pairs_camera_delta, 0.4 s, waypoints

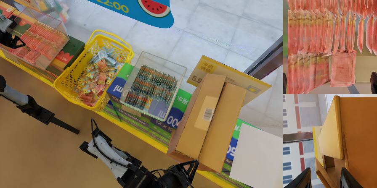R 175 242 618, 83 -41 38, -18 44 88, 35. L -683 -292 986, 22 -4 98, 88 43 -18, 98. Camera 1208, -1 -37 -93

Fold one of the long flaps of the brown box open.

R: position x=+0 y=+1 z=-5 rotation rx=-1.4 ry=+0.8 rz=+0.8 grip=-1 | L: position x=+0 y=+0 z=+0
